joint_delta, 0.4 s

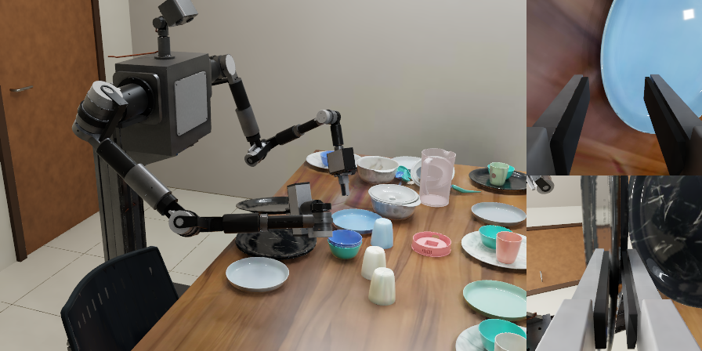R joints 147 -82 -119 -44 93 112 -5, 457 -87 181, -54 73 -42, 25 -34 -91, 5. L joints -105 -78 103 -109 -30 98 -60, 543 363 88, 26 -33 -91, 56 -72 42, 27. Camera 946 -1679 907, -32 88 -34, 94 34 0

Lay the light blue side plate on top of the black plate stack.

R494498491523494490472495 L509497504516506479510499
